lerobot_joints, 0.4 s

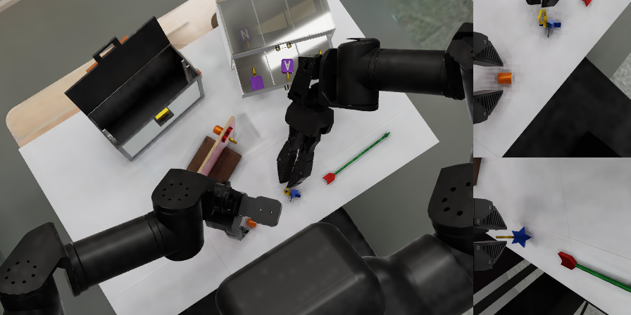R joints -42 -53 83 -81 150 -4 -68, 222 -159 52, -53 63 -57, -83 -27 48, 16. L joints -64 23 -111 -109 0 38 -52, 202 -35 33, -19 -17 -97, -66 75 0, 33. Camera 145 22 1338, 14 -9 -99, -54 -84 0
{"right_j1.pos": -41.8, "right_j2.pos": -52.6, "right_j3.pos": 83.4, "right_j4.pos": -81.4, "right_j5.pos": 150.0, "right_j6.pos": -4.1, "right_j7.pos": -68.0, "right_grip.pos": 15, "left_j1.pos": -64.4, "left_j2.pos": 23.4, "left_j3.pos": -111.5, "left_j4.pos": -109.3, "left_j5.pos": -0.1, "left_j6.pos": 38.5, "left_j7.pos": -52.1, "left_grip.pos": 30}

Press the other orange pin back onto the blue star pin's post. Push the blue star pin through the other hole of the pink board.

{"right_j1.pos": -40.6, "right_j2.pos": -52.4, "right_j3.pos": 83.8, "right_j4.pos": -82.9, "right_j5.pos": 149.9, "right_j6.pos": -5.1, "right_j7.pos": -65.5, "right_grip.pos": 13, "left_j1.pos": -62.9, "left_j2.pos": 22.4, "left_j3.pos": -111.9, "left_j4.pos": -106.7, "left_j5.pos": -0.4, "left_j6.pos": 37.6, "left_j7.pos": -51.1, "left_grip.pos": 0}
